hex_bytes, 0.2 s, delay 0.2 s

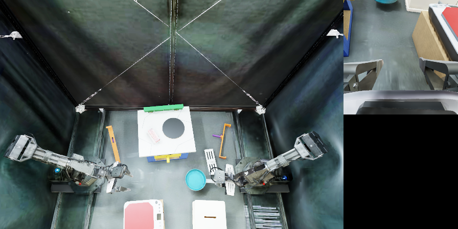R 268 1184 183, -52 85 4, -10 -1 -99, 18. L -192 1125 168, 79 59 -17, -10 -16 -98, 61. Camera 1238, 2 90 45, 100 -2 0

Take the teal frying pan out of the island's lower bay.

8247F8839800800800FFF800800800800800800000
